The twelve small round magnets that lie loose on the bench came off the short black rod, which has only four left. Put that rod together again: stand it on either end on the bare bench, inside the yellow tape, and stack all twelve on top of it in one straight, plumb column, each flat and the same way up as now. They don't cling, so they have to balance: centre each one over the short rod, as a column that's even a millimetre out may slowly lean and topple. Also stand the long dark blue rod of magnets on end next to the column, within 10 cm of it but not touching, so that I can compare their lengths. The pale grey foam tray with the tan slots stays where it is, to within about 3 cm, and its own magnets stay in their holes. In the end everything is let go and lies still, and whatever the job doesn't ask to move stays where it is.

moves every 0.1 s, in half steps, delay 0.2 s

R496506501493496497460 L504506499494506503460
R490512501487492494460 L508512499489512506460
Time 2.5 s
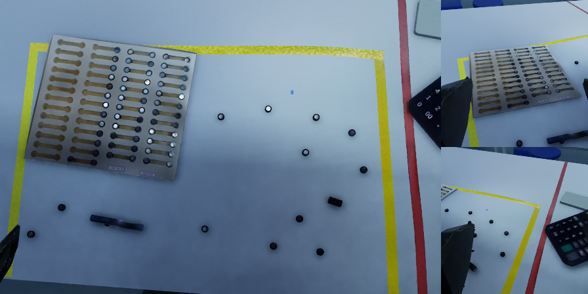C579 R568622255468525591595503533080e552631190 L430626257538526589592494462080e445635192

R484522502477488491466 L514520498483520508467
R480526503472486488485e537464479 L518524497479524511486e464464475
R484520502479490491495e529468478 L514518498485518510495e470464472
R480518505481486493500 L516516500487520508500
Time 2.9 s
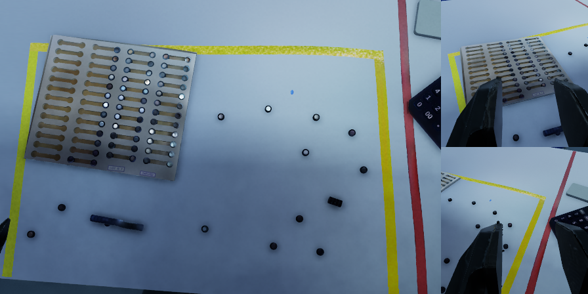C579 R567625256465535587593503537036e555629189 L431628257544533583589494455035e442633192

R477520507479484491500 L518516501487522510500
R482518503480488491500 L512514500487518510500
R484522500478490489500 L512518496486518512500e471466492
R486526502476488485500 L512522496482520515500e465458493
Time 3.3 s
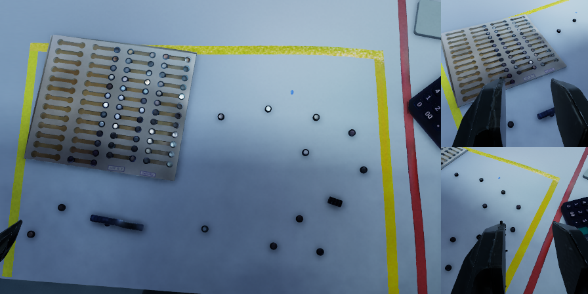C579 R563628257460548578590503545033e561624187 L434631257552544574583494445032e436627189

R488522502480488487500e531470504 L512516498488518512500
R488522500480490487500e529470508 L514514502490520512500
R484522500476488485500 L514518498486522514500
R484518502480488489500 L508518499488518514500
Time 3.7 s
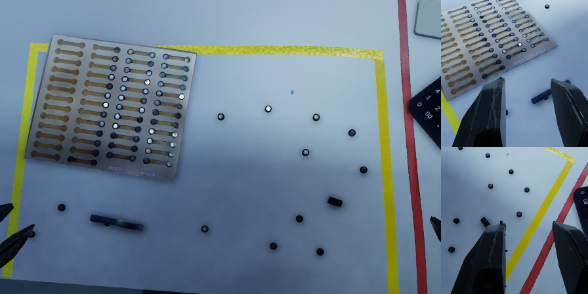C579 R561633257459561568586502550033e566620189 L437635256556555562577495436032e431622188

R484520502480490489500 L508520497488516514500e475466506
R484524502480488485500 L510520497486520518500e471460508
R488518502482490486500 L510514499490518516500
R488520502482490486500 L510514503492518515500
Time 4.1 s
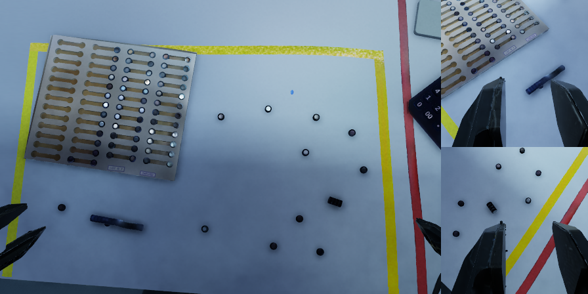C579 R559636257460571557583502556033e570616191 L439638256558563552570495429032e428619190

R486522504479488483500 L512518500488520518500
R488518504482490484500 L508516501490518518500
R488522500482490484500 L508516499490518518500
R486524500479488481500 L508518501491520521500
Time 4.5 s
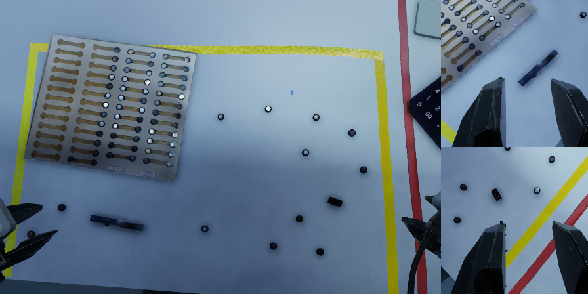C579 R555640258463583543577501563033e575611199 L442642255557573537559495419032e423613193

R488520502484490484500e516468544 L506514501493516519500
R490524497481490482500e513470547 L508516501495516519500
R486526498477490483500 L508518503493520521500
R490518501482492484500 L507514503495518519500e486472528
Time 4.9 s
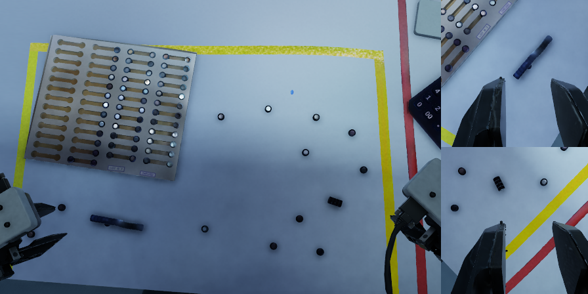C579 R553644259470590531572500569033e578607208 L444645255553581525550495413032e420609197

R493526495479492483500 L506518501495516519500
R491528495479490479500 L510520501495518521500
R494520499483492480500 L510514503497518519500
R495526493479492479500 L508516503497518519500
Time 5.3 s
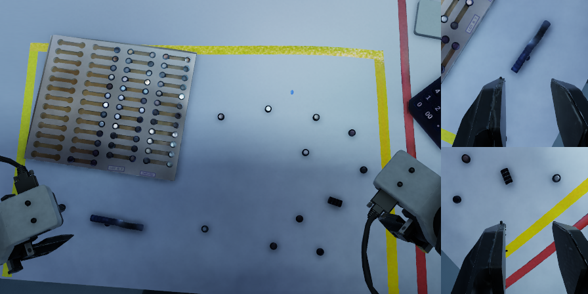C579 R549647260478595520566500575033e579604218 L445649255544588516540496408032e418605202

R491528493477490477500 L508518503495520523500
R491524493481492482500 L507514503497516521500
R492528485477494481500 L508518499497516521500
R489528492479490477500 L510520501497518523500
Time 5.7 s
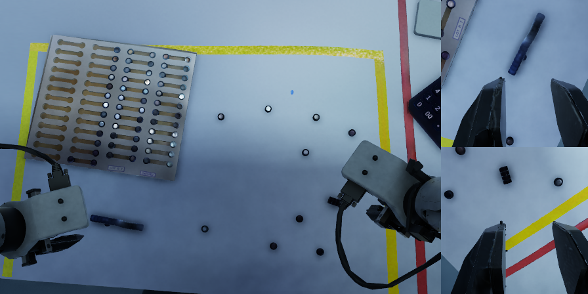C579 R547650261490599511559497580033e577599230 L448652255535593507528497404032e416601209

R490520497483492482500 L508516501497516519500
R494526489481494480500 L507522491493514519500
R493520497485492478500 L507526489493514519500
R488514504487490480500 L503524492495516523500
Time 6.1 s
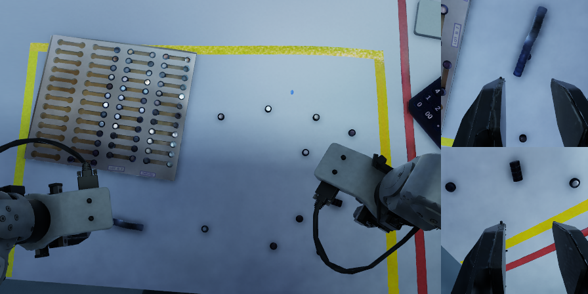C579 R545655260502600500553499585033e572596240 L450654256524597504517500401032e416597218

R494516499487494480500 L498528486493514523500
R492514503489494481500 L499522490497514523500
R491512505492494483500 L499516496499514520500
R493508509494496485500 L500514500501512518500
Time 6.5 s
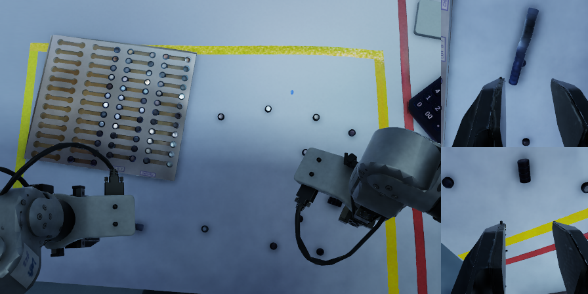C579 R543658260515599492547500588033e565596248 L453658255514599499506498400032e417601225

R493506509496496486500 L498512502502512516500
R493504511496496488500 L500510502502510514500
R491502509496496488500 L501506504504510514500
R492502513499496490500e465482521 L503506506504508512500
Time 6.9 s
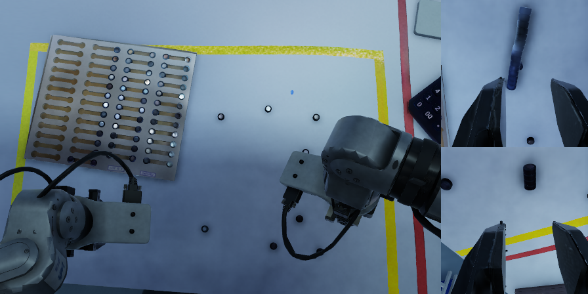C579 R541661260525596488543500590033e558596254 L454661254504600497498497400032e419605230

R492502513499496490500e464480519 L501506506504508512500
R493502509499498490500 L501506508503508510500
R495502507499500494500 L499502508505506507500
R493498509499500494500 L501502508505506507500
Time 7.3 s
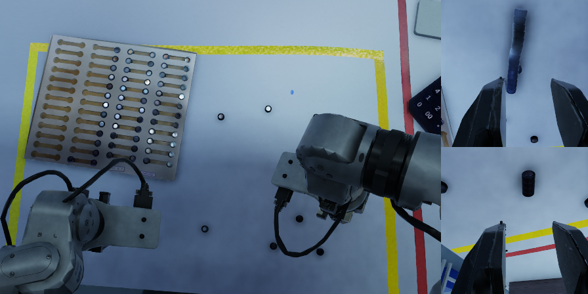C579 R540662261532594487539500592033e552595257 L455662253498600497492497400032e421607234

R492498513501496492500e467482513 L503502510505506509500
R492500515501496490500e460480516 L505502509507508509500
R494502513501498490500 L503504508505508509500
R493504507497498490500 L503504508505508509500
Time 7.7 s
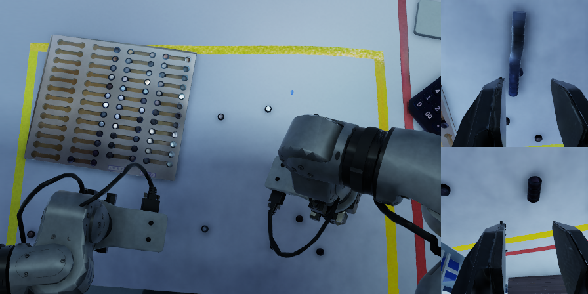C579 R539664261537592485536500593033e547595259 L455664254493600498488497401032e423608237

R492500511499498492500 L505504509505508509500
R494498517503496490500 L501504510505506509500
R499496518505498493500e471484506 L499500508505504507500
R498494516506500497500e480480505 L499498510505502503500
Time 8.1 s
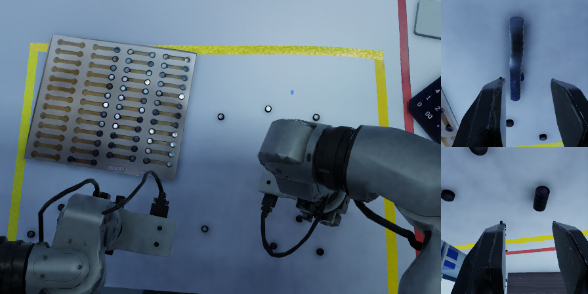C579 R538665259541589482535503594033e542595260 L456665253488599499483497401032e425609240

R498494512 L499496510
R495496507 L502496512
R495494509 L504494512
R495494509 L502496512
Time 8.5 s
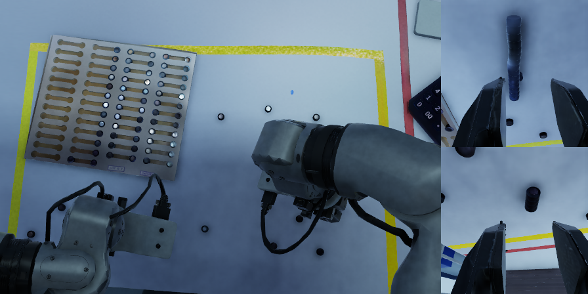C579 R539666261544588484534500594033e539594261 L456665253485599499482497402032e427609242

R497494508 L501496508
R497496507
R499498504
hold
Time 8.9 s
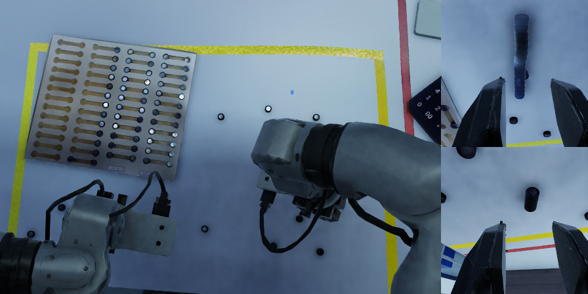C579 R538665261544588484534500594033e539593261 L456665254485599501482498402032e427609242

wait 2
R500504500 L500506500
R500510502 L500510500
R500514502 L498514502
R502516502 L500514502
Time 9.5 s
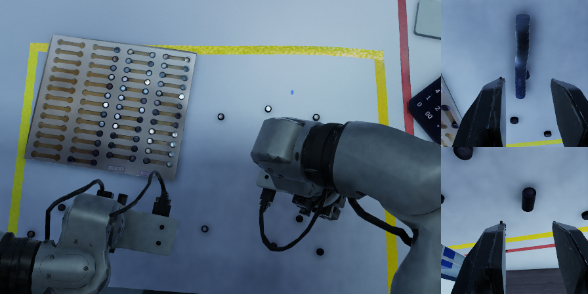C579 R538665262544589485534499594033e539593261 L456665254485599501482498402032e427609242

R504516501 L500514502
R504514501e488502502 L500512500
R506510501e488498502 L500510498
R506510499 L502510498
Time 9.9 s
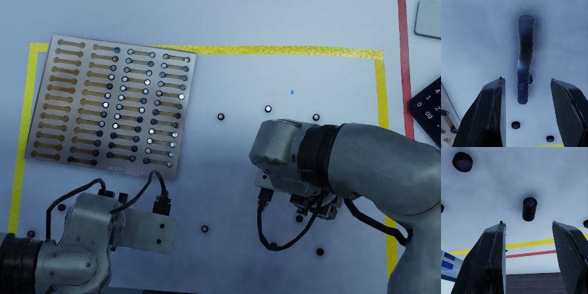C579 R538667262543589485534499594033e538594261 L456667255485599502482499402032e427610241

R504512497 L502510498
R502512498498500498500 L502512498
R504514497 L501512496
R506514501 L501512496
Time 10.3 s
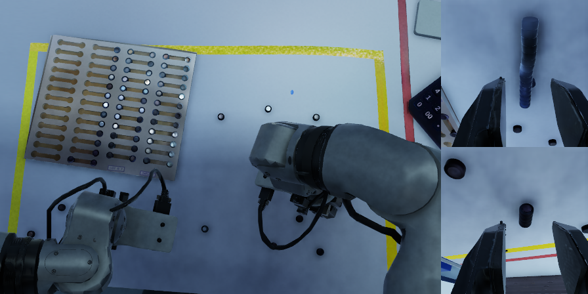C579 R538669262544589485534499594033e536594261 L456668255485599502482499402032e427611241

R506514501 L500512498
R506514501 L500512498
R506514501 L501512496
R504510501 L501510496
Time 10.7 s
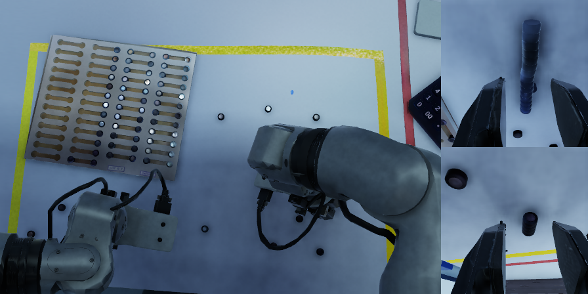C579 R538671262544589484534500594033e536596261 L456670256485599502482499402032e427612240

R504506501 L501506496e499512492
R504504499 L501504496e499510492
R504504499
R504504499
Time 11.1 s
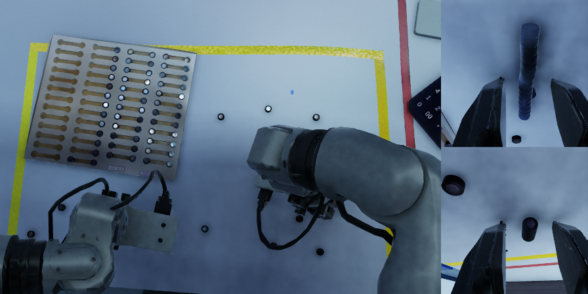C579 R538672262544588484535500594033e535597261 L456672255485599501482498402032e427613240

R504504499
R504504499
R504504499
hold
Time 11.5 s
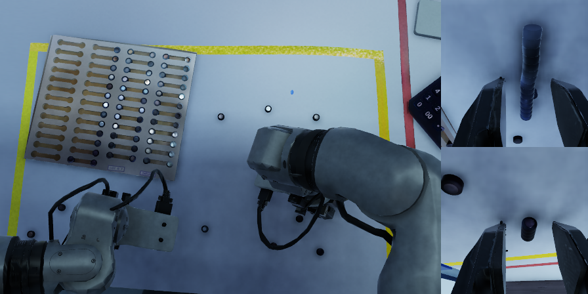C579 R538672262544588484534500594033e535597261 L456671255485599502482499402032e427614239

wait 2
R501502496
hold
R499502496
R499502496
R499502496
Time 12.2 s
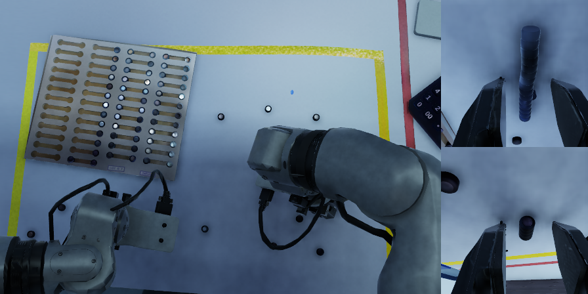C579 R538672263545588485534499594033e535597261 L456672255485599501482499402032e427614239

R499502496498500500467
R499502496498500500467
R497502494498500502482
R495502497498500502491
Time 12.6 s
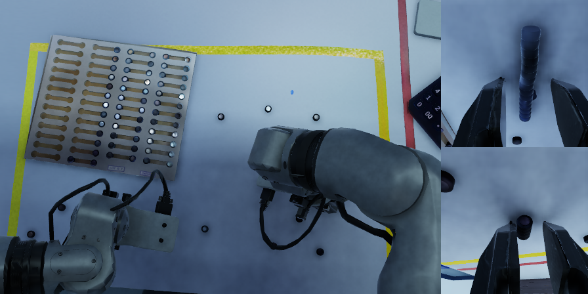C579 R539672263546588485533498594019e535597261 L456672255485599501482499402032e427614239

R495502497498500502491
R498502498500500502491
R495478497
R496456499
R485452506504500516491
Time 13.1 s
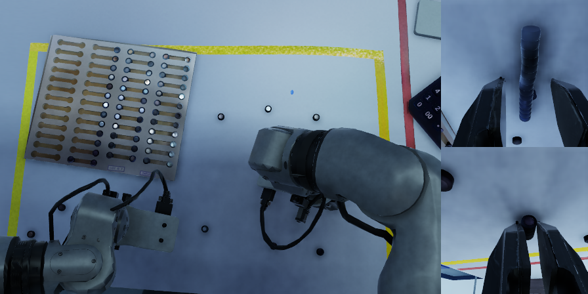C579 R539672263545588485533498594010e536596261 L456672255485599501482499402032e427614239

R478462517510498527491
R467478521513496536491
R461486526518494538491
R462488530520494538491
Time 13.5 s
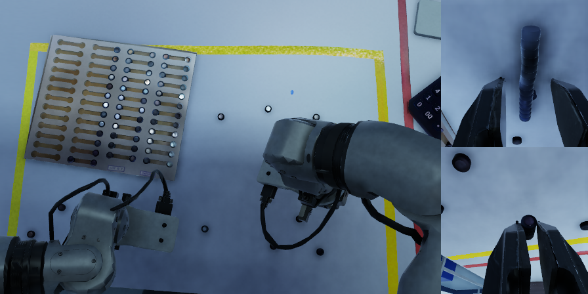C579 R536666263534593486535501594010e542591260 L456672255485599501482499402032e427614239

R462488530518494540491
R460488528518494540491
R460488528518494540491
R460488530518494540491
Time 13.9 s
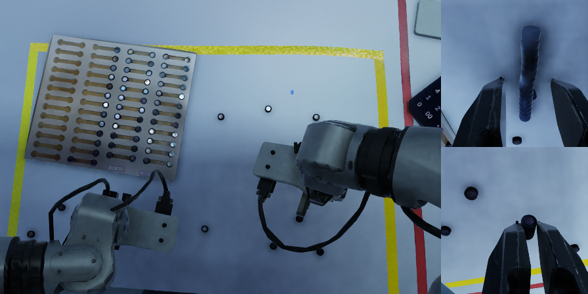C579 R531665266511599495535501594010e550588258 L456672255485599501482499402032e427614239

R460488532518494540491e545510475
R460488532520494540491e541514474
R458484534522496539491
R457482536522496541491
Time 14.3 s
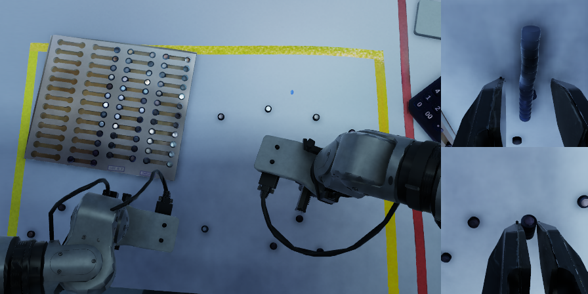C579 R526665269487599502534503594010e558588254 L456672255485599501482499402032e427614239

R456486534520496542491
R459488536520496542491
R461488538520496540491
R463488540522498539491
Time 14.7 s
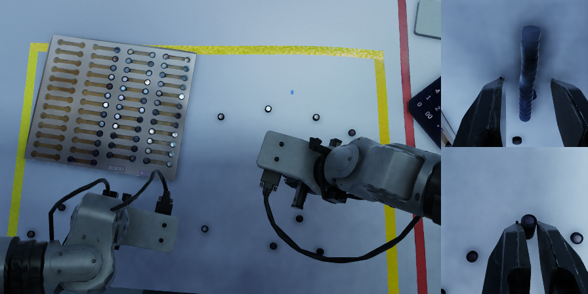C579 R519665272463592509532503595010e564592249 L456672255485599501482499402032e427614239

R463488540522498541491
R463490542522498541491
R463488542522498541491
R475484534516498526491
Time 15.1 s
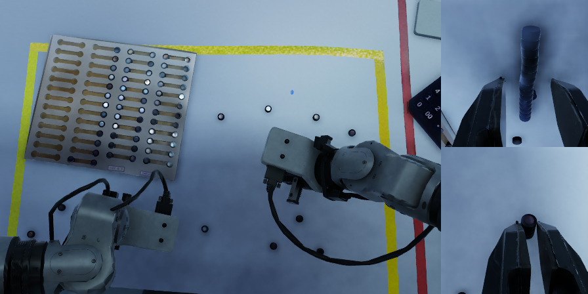C579 R514666275444582515531504595010e567597246 L456672255485599501482499402032e427614239

R478484533516500524491e499532490
R478488529514500524491e495536491
R478488529516500526491
R486482530514500516491
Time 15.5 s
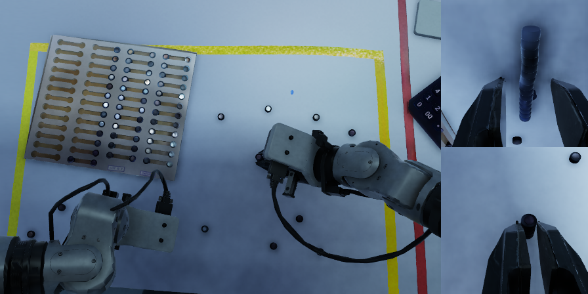C579 R509667278428567520530504595010e566604245 L456672255485599501482499402032e427614239

R490484526512502512491
R489488522508502511491
R489490520508502513491
R491490521508502513491
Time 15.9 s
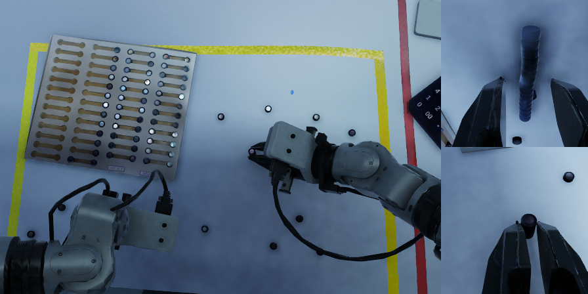C579 R507667281421558523530502595010e565610243 L456672255485599501482499402032e427614239

R491490521508502515491
R491490521508500513491
R495488519507502509491
R498488516507502503491
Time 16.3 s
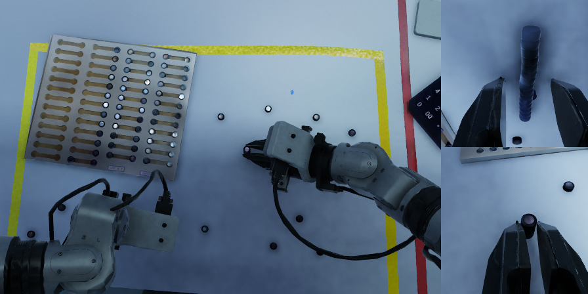C579 R505667282417551524529503596010e563613243 L456672255485599501482499402032e427614239

R500488514
R500490512
R500490512
R500490512
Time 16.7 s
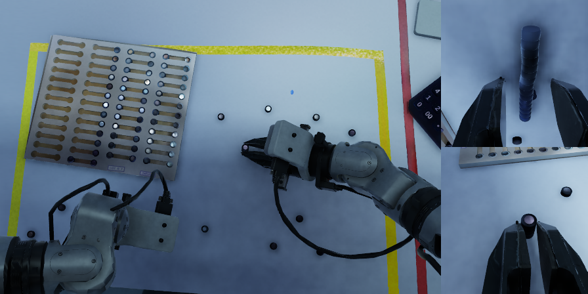C579 R504667282416548524529502596010e562614243 L456672255485599501482499402032e427614239

R499492510
R499494508
R499496504
hold
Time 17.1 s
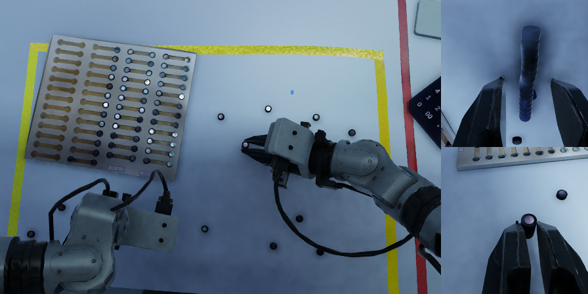C579 R504666283416548525529501596010e562614243 L456672255485599501482499402032e427614239

hold
hold
hold
R500506502
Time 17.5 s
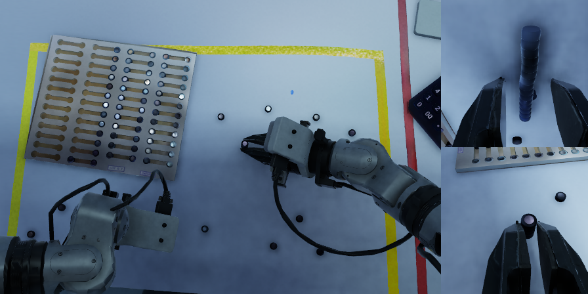C579 R504666283416548525529501596010e562614243 L456672255485599501482499402032e427614239

R500512502
R500516502
R498516498
R499512496
R499510496
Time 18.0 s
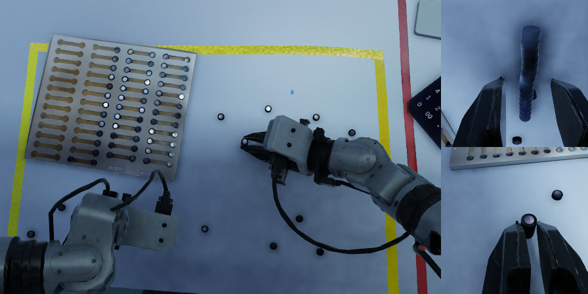C579 R504667284416548526530500595010e561615243 L456672255485599501482499402032e427614239

R499512496
R499512496
R499512496
R499510496
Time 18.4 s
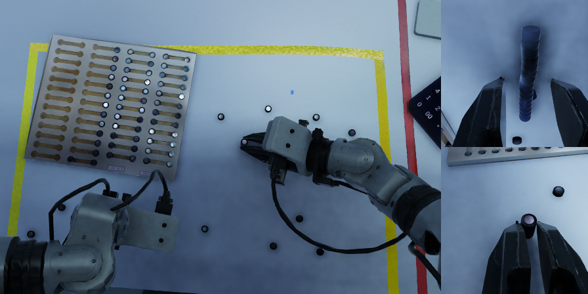C579 R504669285416548526530500595010e560616243 L456672255485599501482499402032e427614239

R499506496
R499504496
R499504494
R499504494
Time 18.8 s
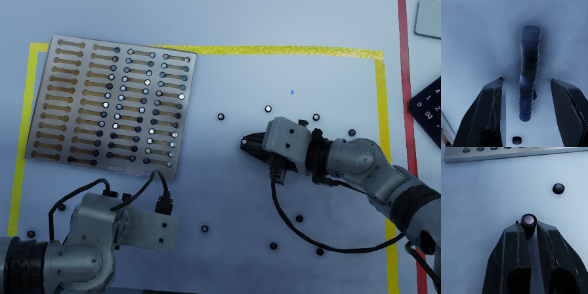C579 R504670285416548526530500595010e559617243 L456672255485599501482499402032e427614239

R499504496
R499502496
hold
hold
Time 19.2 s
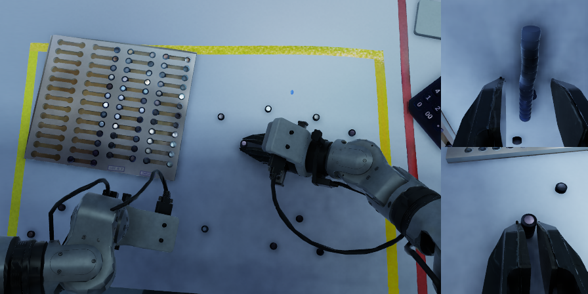C579 R504670284416547526530500595010e559617243 L456672255485599501482499402032e427614239

hold
hold
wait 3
R502502500500500500523 L500500500502500500468
R502502502500500500523 L500500500502500500468
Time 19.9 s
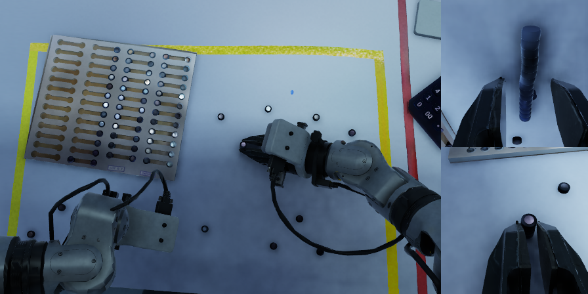C579 R504670284416547525529501596010e559617243 L456672255485599501482499402032e427614239

R500500502500500500517 L500500500500500500483
L500500500500500500491
L500500500500500500491
L500500500500500500491
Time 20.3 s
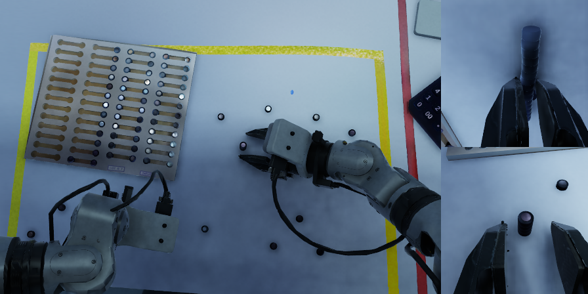C579 R504670284416548526530501595031e559618243 L456672255485599502482499402010e427614239

hold
R502498500 L500488500
R504498499 L500476500
R506496499 L500466500
R510496501 L498466498
R508498499 L498478498
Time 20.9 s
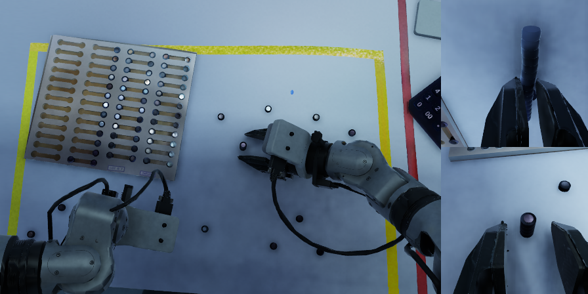C579 R504670284416548525529501596032e559618243 L456669255486599502481499402010e427612240

R508496499 L502480502499498496491
R510496499 L509476509499496492491
R514496496 L514470512498494488491
R512496496 L516470514498494486491
